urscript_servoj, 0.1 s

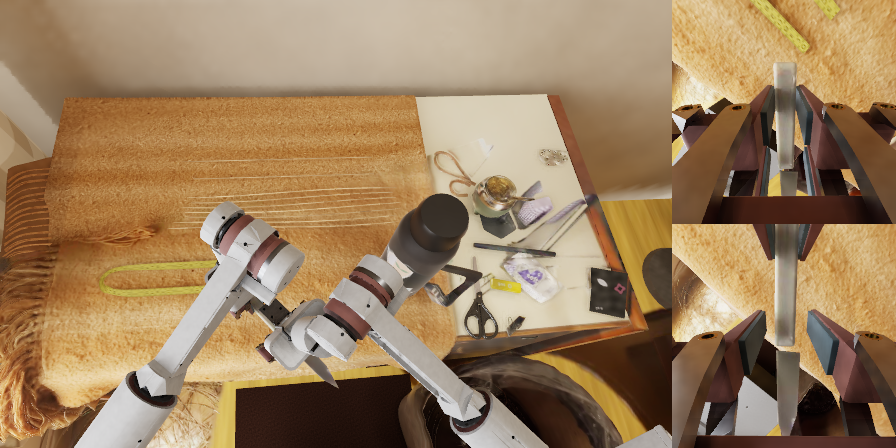R joints 160 -103 -136 -52 40 96 5, 564 69 95, 20 17 -97, 67 -74 1, 37. L joints -136 -107 124 -62 -14 108 -81, 613 114 92, 0 0 -100, 65 -76 0, 18. Camera 448 50 779, 40 -11 -91, -8 -99 9
servoj([2.7946, -1.8010, -2.3812, -0.9042, 0.7013, 1.6671, 0.0950]) # right
rq_move(134) # right
servoj([-2.3649, -1.8701, 2.1634, -1.0853, -0.2457, 1.8894, -1.4117]) # left
rq_move(195) # left

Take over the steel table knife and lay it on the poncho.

servoj([2.7957, -1.7903, -2.3720, -0.9457, 0.7045, 1.7029, 0.1117]) # right
rq_move(130) # right
servoj([-2.3649, -1.8701, 2.1634, -1.0853, -0.2457, 1.8894, -1.4142]) # left
rq_move(255) # left
